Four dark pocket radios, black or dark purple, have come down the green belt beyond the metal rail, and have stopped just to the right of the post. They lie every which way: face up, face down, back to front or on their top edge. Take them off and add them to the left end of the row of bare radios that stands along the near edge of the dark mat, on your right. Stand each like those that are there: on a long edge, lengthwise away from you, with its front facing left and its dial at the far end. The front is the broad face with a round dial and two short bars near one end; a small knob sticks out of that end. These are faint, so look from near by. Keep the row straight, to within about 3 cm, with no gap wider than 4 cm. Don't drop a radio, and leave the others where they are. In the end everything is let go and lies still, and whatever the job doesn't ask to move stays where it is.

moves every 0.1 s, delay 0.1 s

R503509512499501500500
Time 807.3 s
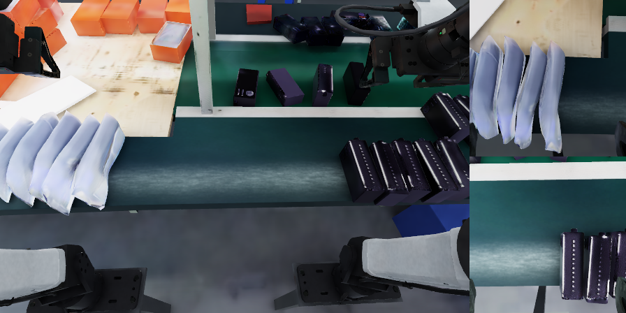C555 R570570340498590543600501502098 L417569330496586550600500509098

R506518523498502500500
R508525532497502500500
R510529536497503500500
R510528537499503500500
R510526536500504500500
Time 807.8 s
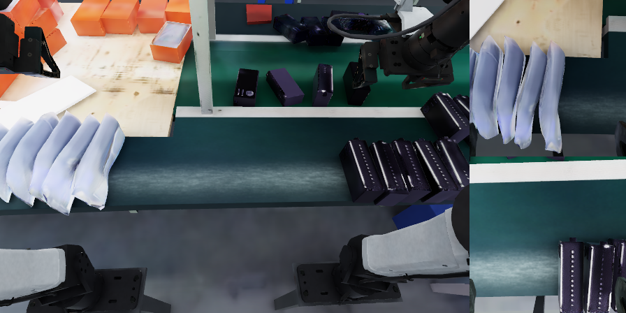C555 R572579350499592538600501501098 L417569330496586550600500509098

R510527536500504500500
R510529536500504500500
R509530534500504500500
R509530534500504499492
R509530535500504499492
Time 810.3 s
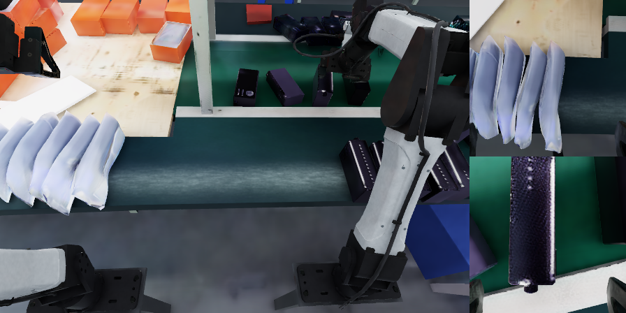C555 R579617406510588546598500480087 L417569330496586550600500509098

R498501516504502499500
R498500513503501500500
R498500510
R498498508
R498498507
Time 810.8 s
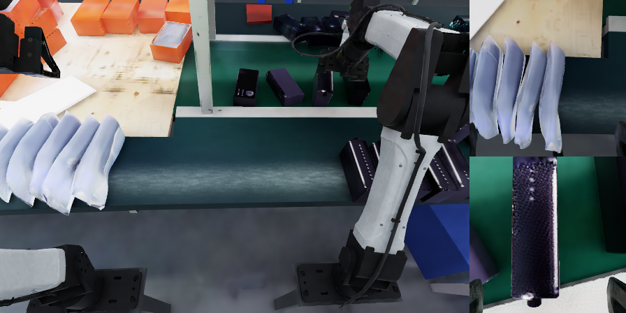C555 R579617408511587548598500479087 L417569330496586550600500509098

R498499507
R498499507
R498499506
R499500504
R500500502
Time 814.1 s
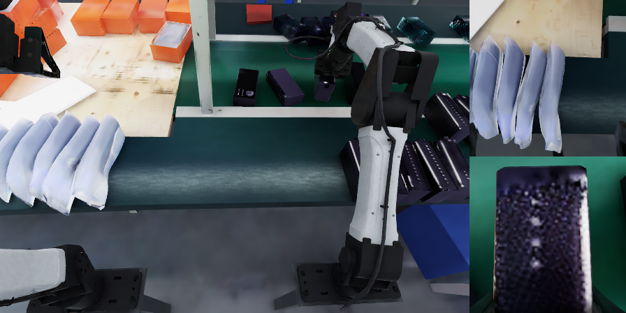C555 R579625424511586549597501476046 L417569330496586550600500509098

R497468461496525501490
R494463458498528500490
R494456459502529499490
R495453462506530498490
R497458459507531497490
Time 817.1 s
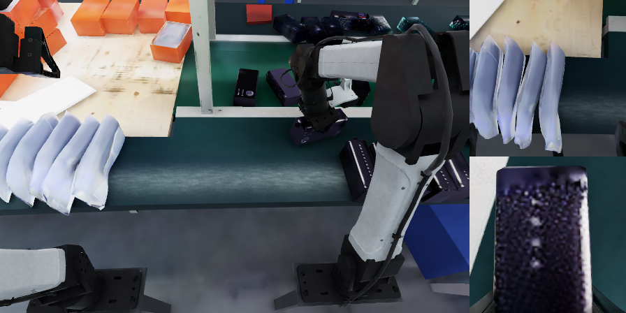C555 R567631370543589517533502406046 L417569330496586550600500509098

R509491493499502496490
R508491494499502497490
R507491496
R504491498
R502492501
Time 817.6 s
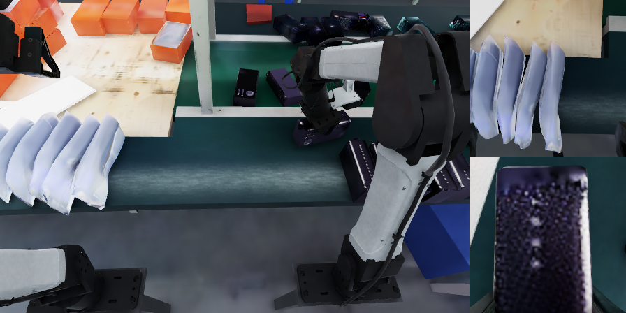C555 R569630368546588514531499405046 L417569330496586550600500509098

R500494502
R499497503
R499499502
R499500503
R499500503
R499500503
R499499503
R499500503
R499500503
R499500502
R499500502
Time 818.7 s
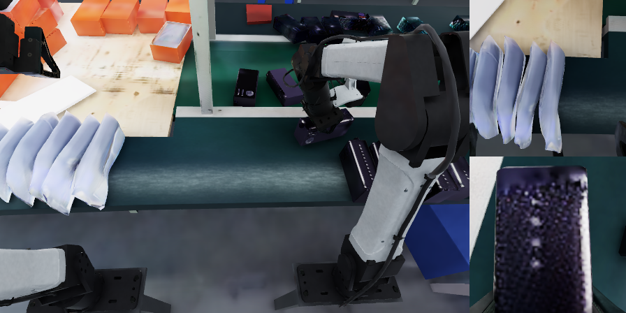C555 R569629368547587515531500405046 L417569330496586550600500509098

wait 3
R499502499
R499502499
R499507501
R500511503
R499514502
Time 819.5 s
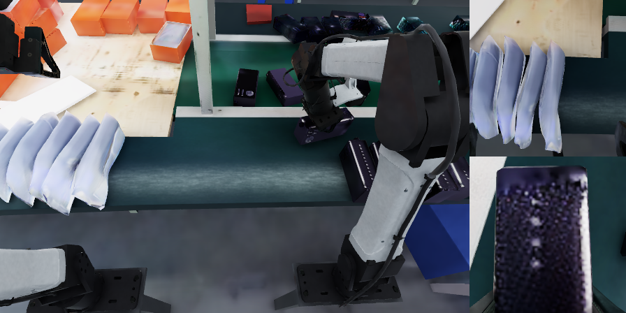C555 R569628369546587516531501405046 L417569330496586550600500509098

R500518502
R500518500
R500517498
R500515496497500499536
R501514495497500499536
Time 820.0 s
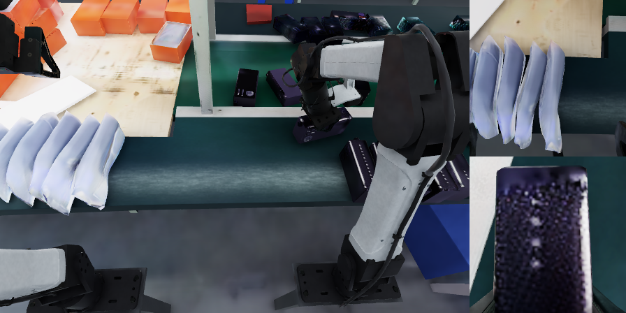C555 R569630370546587518531503405050 L417569330496586550600500509098

R501514494497500499530
R500515493496500500500
R500515492495499500500
R500515491495499500500
R500513492496500500500
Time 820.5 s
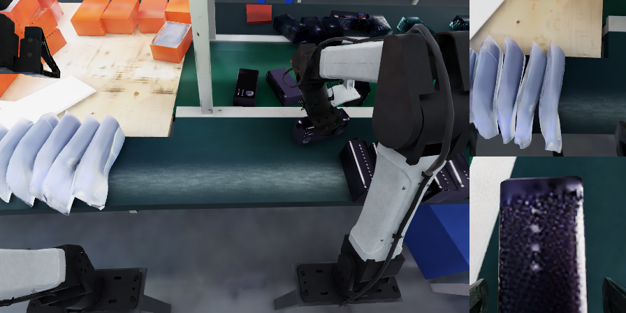C555 R569631370547587517531503405080 L417569330496586550600500509098

R494490492495499507500
R489466494495499513500
R485451494494499519500
R484443494495499522500
R484447488493499524500
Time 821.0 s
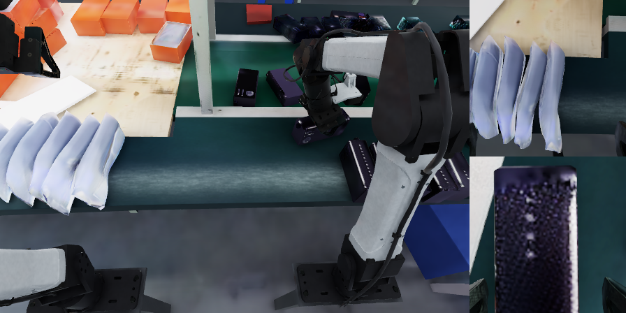C555 R567625370536592512530501405080 L417569330496586550600500509098

R484454484492499525500
R486469484489484517500
R489480485488470510500
R490487488487449504500
R492487493487435501500
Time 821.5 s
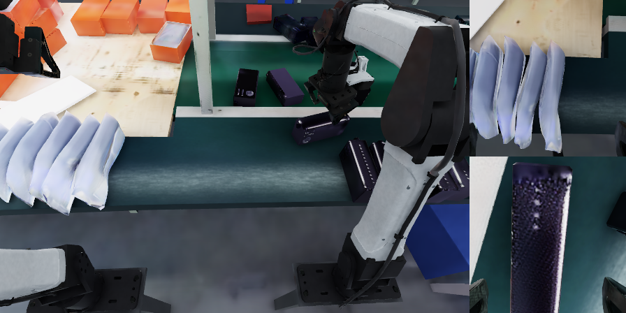C555 R565617367520598504549493413080 L417569330496586550600500509098

R494486497487425499500
R495486499487420499500
R495486500487417499500
R495486501488416499500
R495486501488415499500
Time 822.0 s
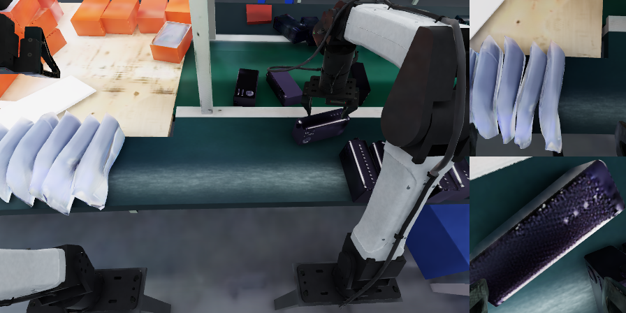C555 R563617366521598503597480489080 L417569330496586550600500509098

R495486502488415499500
R495486502488415499500
R495486502488415499500
R495486502488415499500
R495486502488415499500
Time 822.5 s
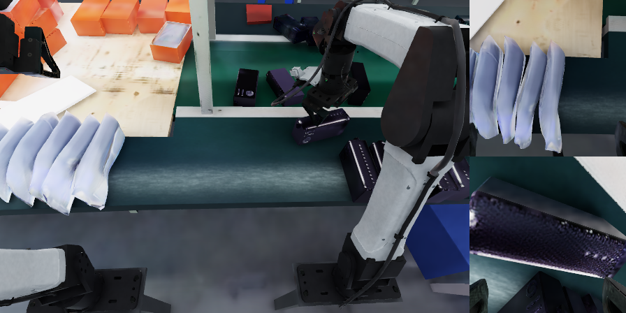C555 R562617365521598504558484580080 L417569330496586550600500509098

R495486502488415499500
R495486502488415499500
R496492502492438500500
R497497503496461502500
R497501502500479503500
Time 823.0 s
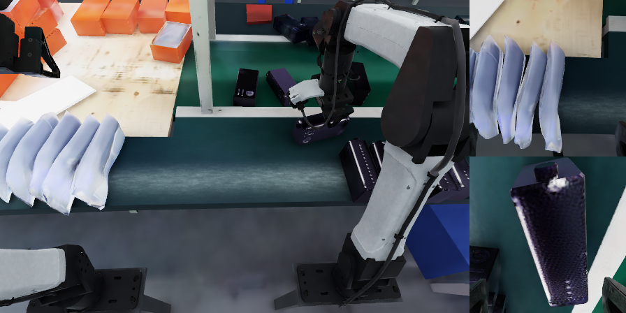C555 R563617365520598506477498597080 L417569330496586550600500509098

R498504500500489503500
R498504499501494503500
R498502501502497503500
R498502500502498504500
R499502500501499504500
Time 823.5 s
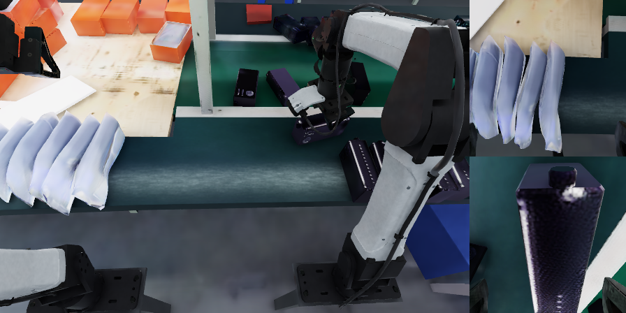C555 R563622365520598507469499595080 L417569330496586550600500509098

R499501500501499504500
R497499500501499504500
R496498498501499503500
R496497498500499503500
R496496497500499504500
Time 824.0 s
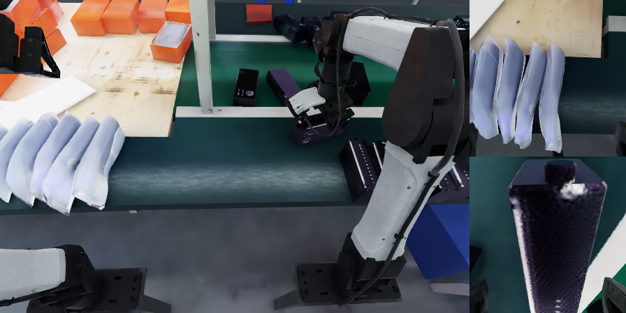C555 R564623366520598508469498595080 L417569330496586550600500509098

R496496498500499504500
R497495498500499503500
R497495498
R498495498
R499495498
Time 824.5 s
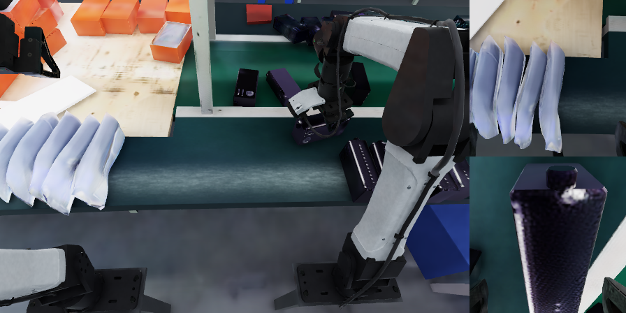C555 R563623365518598508468498595080 L417569330496586550600500509098

R500495499
R500496499
R500497500
hold
hold
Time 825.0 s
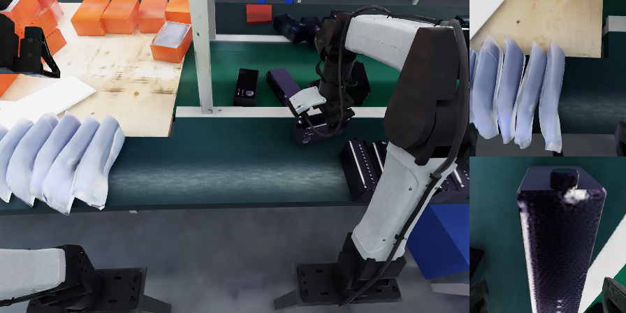C555 R563622365517598508468498595080 L417569330496586550600500509098

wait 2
R500514505500501500500
R501529509501502500500
R501529509
R502535507
R503536506
R503533504
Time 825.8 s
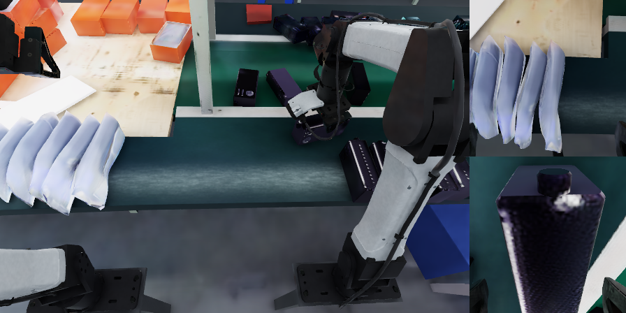C555 R563627367517598510469495595080 L417569330496586550600500509098

R503529503
R502522502
R501519501
R501518499497501500460
R500517498496501500460
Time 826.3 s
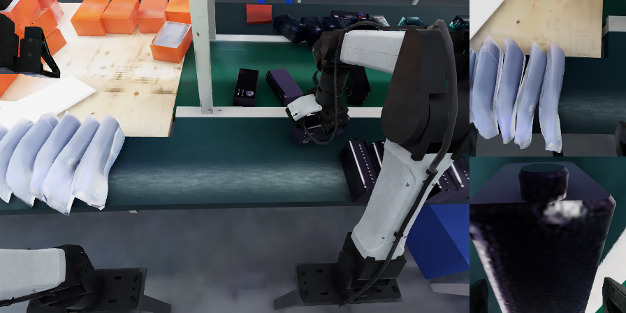C555 R564630368517598511469494595062 L417569330496586550600500509098

R500517498496501500460
R500517498496501500460
R501517498496501500460
R500516498496501500460
R500501499496501500490
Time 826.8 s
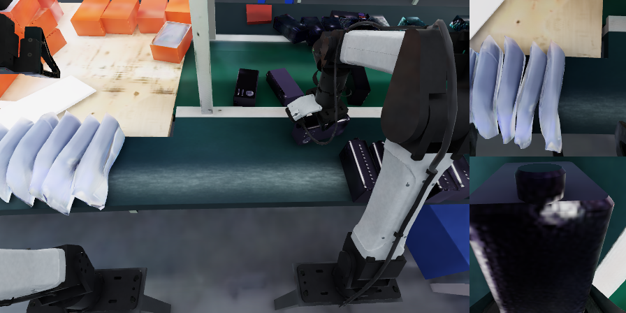C555 R564630368517598511469494595047 L417569330496586550600500509098

R501485501497501500490
R487477498498507503490
R472470495501514506490
R465472491503521507490
R462476488504525508490
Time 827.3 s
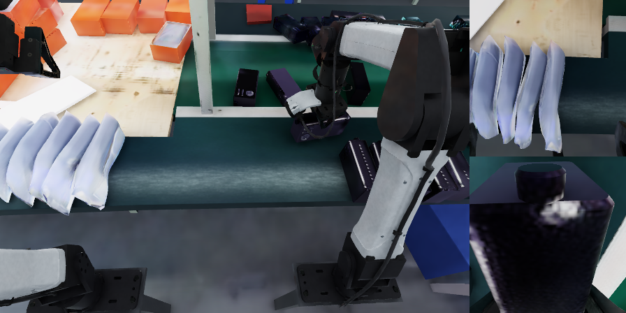C555 R560627367514599506479497598047 L417569330496586550600500509098

R467477486504527508490
R474476486505530507490
R481477484505531506490
R484480482504531506490
R487483480502530505490
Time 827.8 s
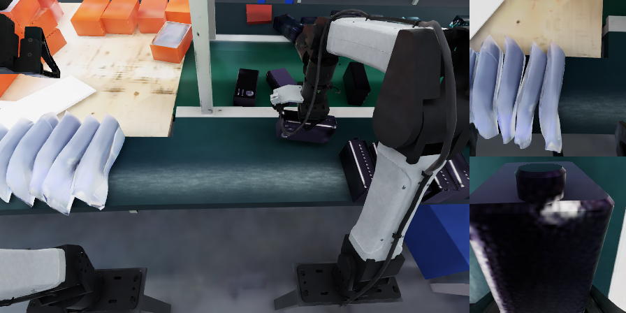C555 R550624362509600504512495599047 L417569330496586550600500509098

R489485481502530505490
R492486481501530504490
R493486481501530504490
R496486481501530503490
R498486481501530503490
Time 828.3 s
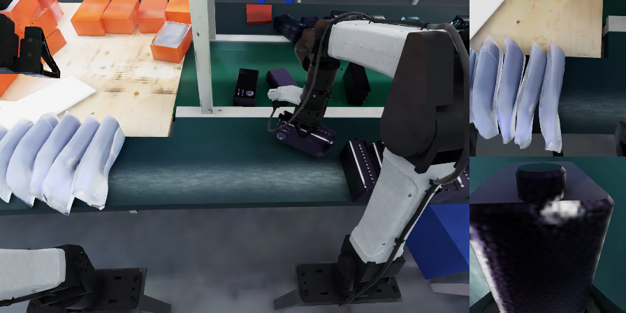C555 R548624356506600498546499589047 L417569330496586550600500509098

R500487481501530502490
R503487481500530502490
R505488481500530501490
R508489481500530501490
R510490480499530500490
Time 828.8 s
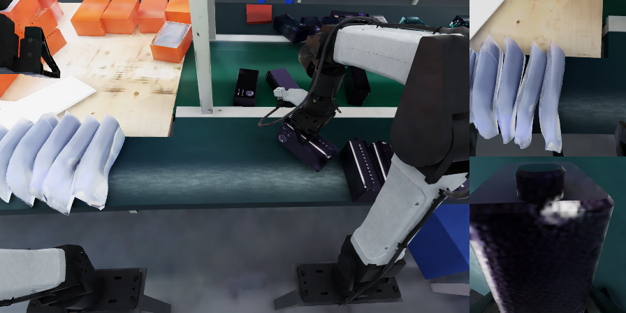C555 R550623349504600493573502568047 L417569330496586550600500509098

R511490480499530499490
R511491480499530499490
R512492479499530498490
R514493478498529498490
R515493478498529497490
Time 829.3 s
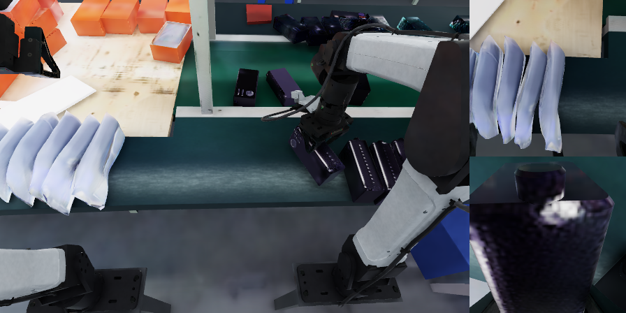C555 R555624342503599487592502538047 L417569330496586550600500509098

R516495477498529497490
R515495478498527497490
R511494483499521497490
R507497489500514498490
R505500493501509498490
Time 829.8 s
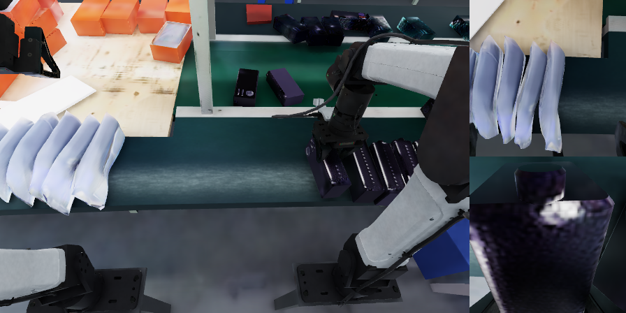C555 R561626336502598482600500510047 L417569330496586550600500509098

R505502495502506499490
R505502499503504499490
R504501501504503499490
R504501502504503499490
R504502501503503499490
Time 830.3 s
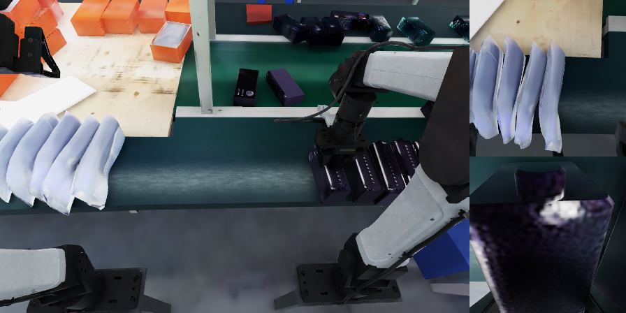C555 R563629334502598480600499505047 L417569330496586550600500509098

R504501501503503499490
R503500501503502499490
R502500501503501499490
R502500501
R502500501
R502500501
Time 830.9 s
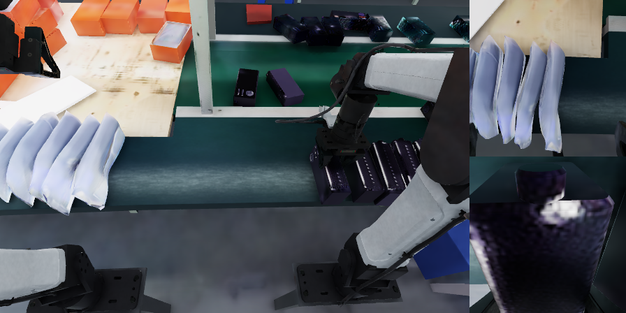C555 R563630334501598481600499504047 L417569330496586550600500509098

R502500502
R501501502
R501501502
hold
hold
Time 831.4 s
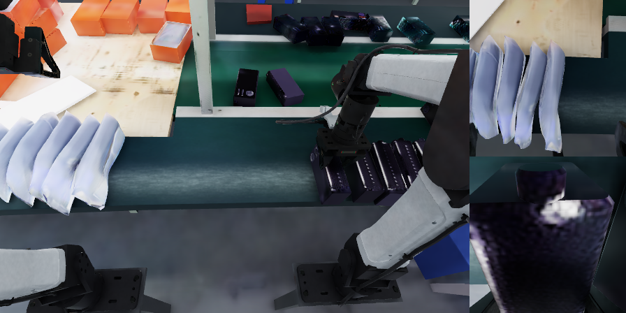C555 R564629333501598482600499503047 L417569330496586550600500509098

hold
R508501502
R515501504
R515503504
R510505503
R504505503499496499490
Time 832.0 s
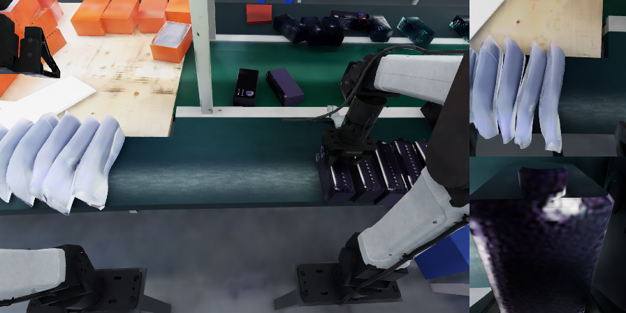C555 R567630334500599483600500499047 L417569330496586550600500509098

R502506502499496499490
R502506502499496499514
R502506502499496499513
R502506502499496499512
R501503500498497500500
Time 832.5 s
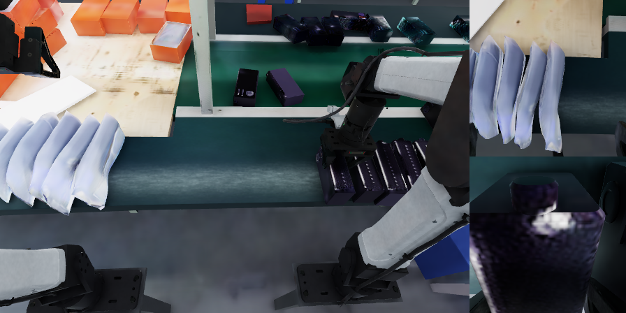C555 R568631335501599485600499500058 L417569330496586550600500509098

R500500498497498500500
R500498498
R500482498
R500466499
R499453500
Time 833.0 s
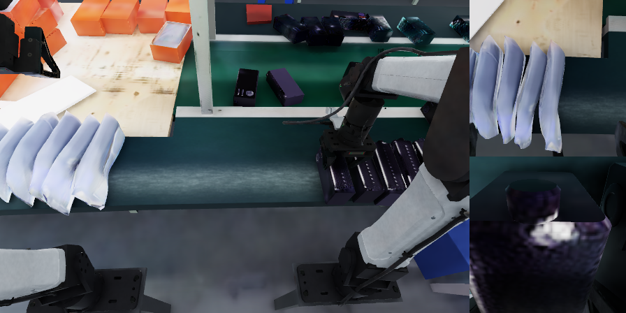C555 R568629335502598482600499502058 L417569330496586550600500509098

R499447497
R492454505503500499500
R486462515506500498500
R483473519507501498500
R479485526509502498515
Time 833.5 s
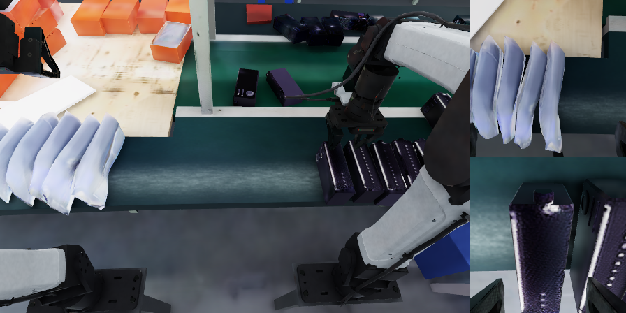C555 R566614341503599489600497504058 L417569330496586550600500509098

R478495531509503498515
R477502537510504498508
R483502532509504498500
R482502534512504499509
R479501538513504499509
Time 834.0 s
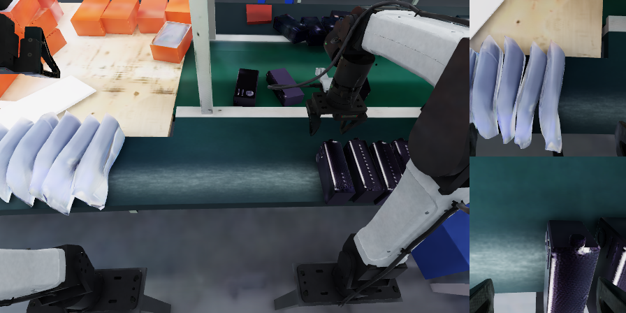C555 R558615350506600496600494504076 L417569330496586550600500509098

R474502544515504499505
R478501537512504500500
R478501537513504500510
R476501538514505500510
R471502544516504500505
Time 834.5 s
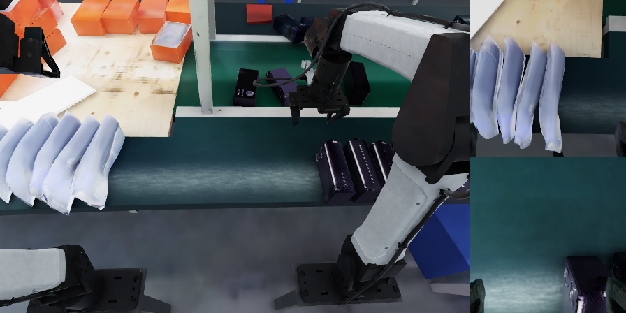C555 R550618361507599507600492502090 L417569330496586550600500509098

R476500536513504501500
R476499537514504501508
R474498539515505502508
R467500544517505502505
R472499535514504502500
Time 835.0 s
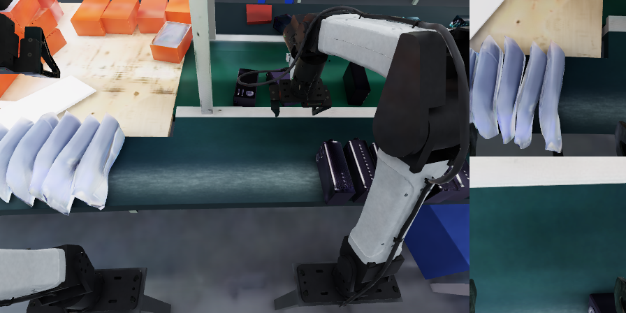C555 R541621372508598519600492500097 L417569330496586550600500509098

R472499535514505502500
R472497538516506502500
R466497544518506503500
R471496535515504503500
R471496536515505503500
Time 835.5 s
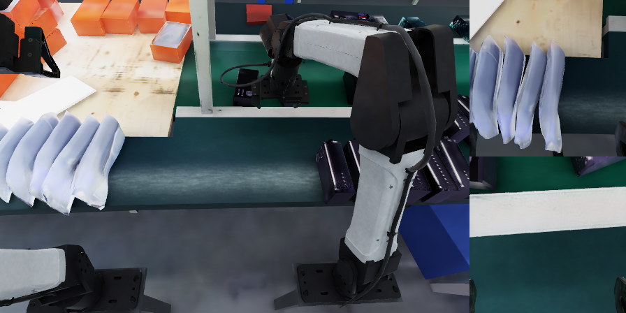C555 R530624382508595530600493497097 L417569330496586550600500509098

R470494538517506503500
R466494542519507504500
R470494535516505504500
R473493532515506504500
R478491530515506504500
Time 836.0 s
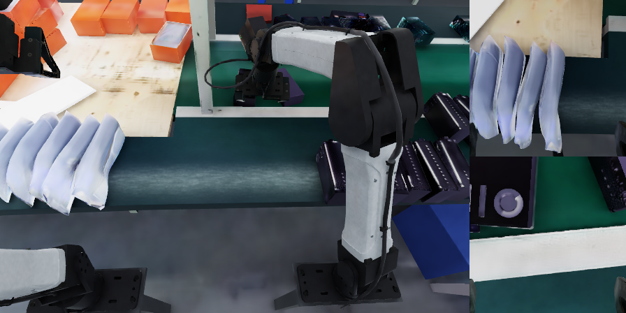C555 R521626390508591541600495494097 L417569330496586550600500509098

R479490529514506504500
R479491525513505504500
R480491523512505503500
R483491521511504503500
R485490520510504503500
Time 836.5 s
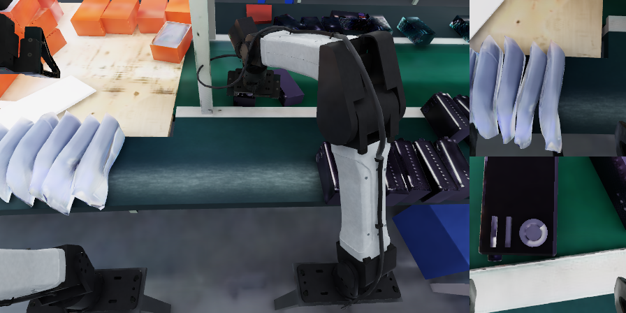C555 R516626396509587548599496490097 L417569330496586550600500509098

R486490519510504504500
R486491518510504504500
R485491517510503504500
R486491515509503503500
R488490514508502503500
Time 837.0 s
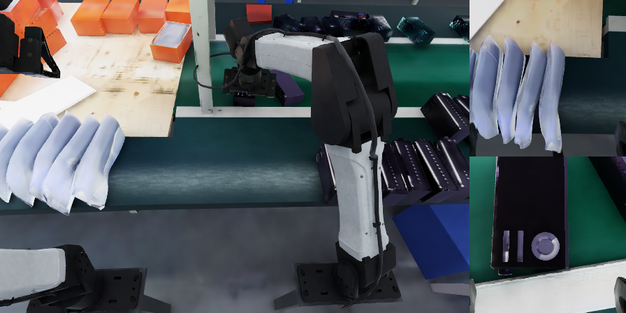C555 R514626398509585552599497488097 L417569330496586550600500509098

R490490513507502503500
R491490512506502503500
R491491511506502503500
R492491510506502503500
R493493508505502503500
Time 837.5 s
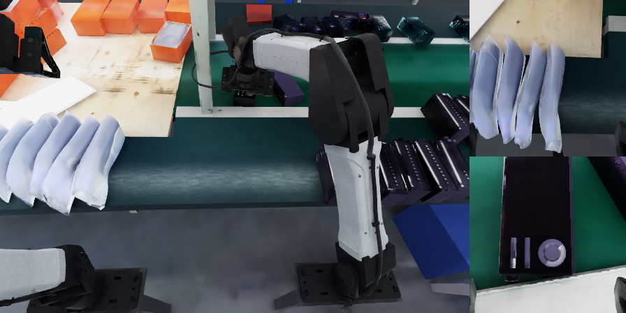C555 R513625400509584554599498487097 L417569330496586550600500509098

R495495506504501502500
R497497504
R499499502
hold
hold
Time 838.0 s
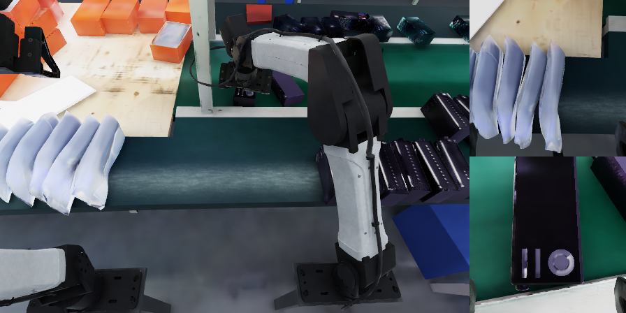C555 R511624402508582557599501486097 L417569330496586550600500509098

hold
R501513508
R503524518
R503526519
R504530521
R507528524
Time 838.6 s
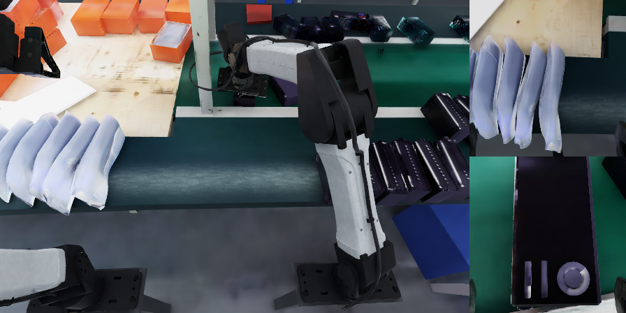C555 R510633405509582556599500485097 L417569330496586550600500509098

R506519523
R506517519
R504515516
R501510514
R501508510
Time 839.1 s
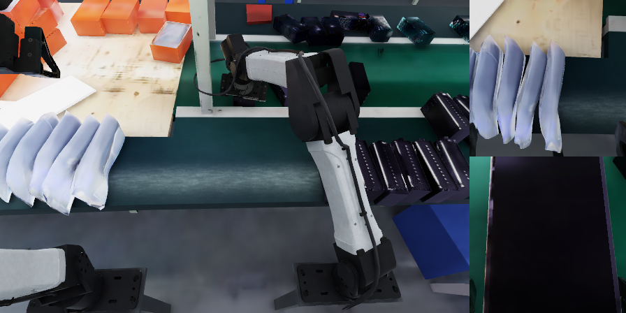C555 R512641413509581557599500484097 L417569330496586550600500509098

R503504505
R502501504
R502499503499499501460
R503500503499499501460
R503501501499499501460
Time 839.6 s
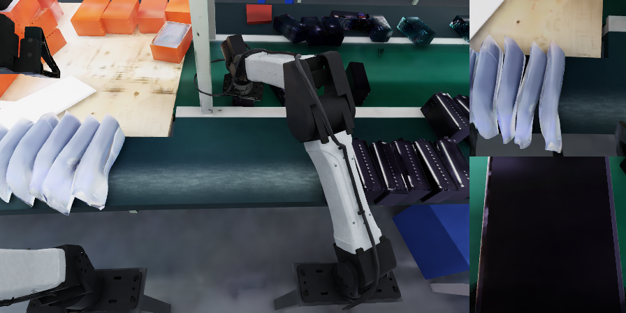C555 R511641414509581558599500485072 L417569330496586550600500509098

R503501501499499501460
R503501501499499501460
R503501500499499500460
R503488501 L508503508503507502500
R501475502 L515506516505514505500
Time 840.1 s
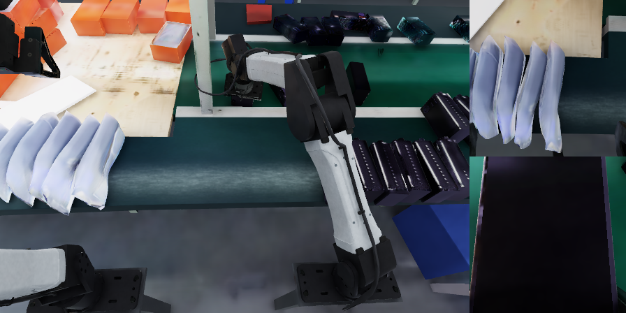C555 R512641414508582557599501486073 L417569331496586550600500509098

R501461502499499500490 L522508522508520507500
R501449503 L525505525510523508500
R507448496498493501490 L526502525513524509500
R514451489495487502490 L527500526514525509500
R518455481493482503490 L529501524515525509500
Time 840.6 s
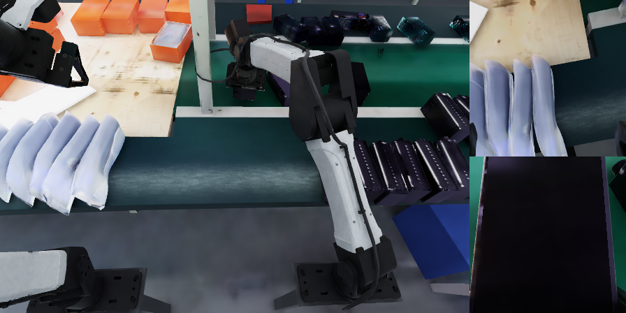C555 R514635414505586551600500491073 L426575338503583555598508482098

R518449479495480504490 L531500524515525508500
R511448475498478505490 L533501522516525508495
R504452472498476506490 L534500522516525508495
R499460469498475507490 L535501519516525508494
R497467468497474508490 L536500518517525507500
